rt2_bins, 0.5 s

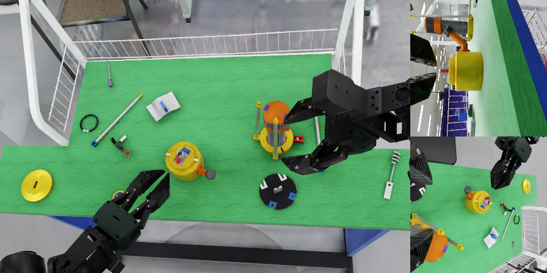R 439 -203 191, 7 71 -70, 100 -7 4, 68. L 392 40 104, 84 -47 -27, 49 87 -1, 12. Camera 160 -200 874, 38 19 -91, 10 -98 -16

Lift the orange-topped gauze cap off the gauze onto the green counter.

0 159 127 124 107 127 173 65 140 95 160 132 167 107 220
